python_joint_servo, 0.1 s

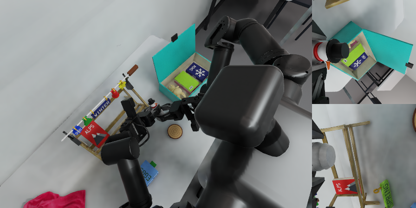R joints 103 -132 -35 -135 100 43 61, 310 -79 208, 72 37 -59, -21 92 32, 61. L joints -11 17 -27 -116 44 71 -23, 341 -76 229, 6 -89 -45, -74 -35 58, 38. Camera 135 202 989, 26 -35 -90, -81 -58 0
right.servo_j([1.791, -2.310, -0.618, -2.364, 1.750, 0.747, 1.059])
right.gripper.move(0.061)
left.servo_j([-0.200, 0.304, -0.465, -2.027, 0.774, 1.236, -0.394])
left.gripper.move(0.038)

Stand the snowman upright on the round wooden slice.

right.servo_j([1.767, -2.248, -0.572, -2.443, 1.818, 0.725, 1.097])
right.gripper.move(0.063)
left.servo_j([-0.217, 0.328, -0.486, -2.001, 0.807, 1.199, -0.384])
left.gripper.move(0.028)
